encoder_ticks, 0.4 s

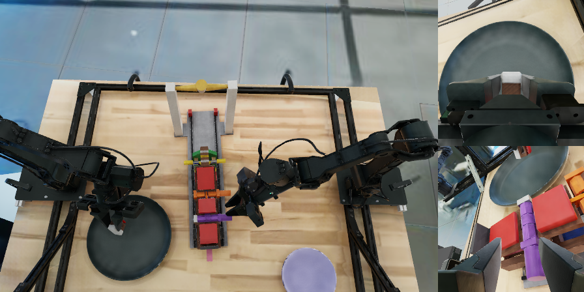R joints 8 88 38 23 -14 33, -103 -47 141, -37 82 -44, 80 3 -60, 31. L joints -4 69 32 -40 39 -89, -147 282 87, -66 -6 -75, 18 96 -23, 26. Camera -307 -1 1037, 40 -1 -92, 1 -100 2
2140,3044,2479,2314,1889,2419,31,2003,2831,2410,1598,2490,1030,26

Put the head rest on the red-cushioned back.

2180,3049,2486,2345,1984,2414,36,2044,2792,2383,1678,2523,1046,0
